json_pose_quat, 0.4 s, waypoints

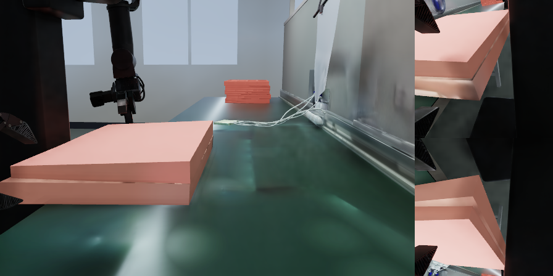R -64 -263 58, 23 81 -53, 0 55 84, 102. L -61 264 57, 24 -81 -53, 0 55 -84, 102. Camera 314 -853 239, -10 98 -18, 100 10 0
{"right": {"position": [-0.064, -0.263, 0.058], "rotation": [0.102, 0.055, 0.874, 0.472], "gripper": 0.102}, "left": {"position": [-0.061, 0.264, 0.057], "rotation": [0.106, -0.057, 0.873, -0.473], "gripper": 0.102}}

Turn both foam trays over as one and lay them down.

{"right": {"position": [-0.069, -0.254, 0.051], "rotation": [0.105, 0.059, 0.866, 0.485], "gripper": 0.103}, "left": {"position": [-0.066, 0.255, 0.050], "rotation": [0.106, -0.058, 0.867, -0.484], "gripper": 0.103}}
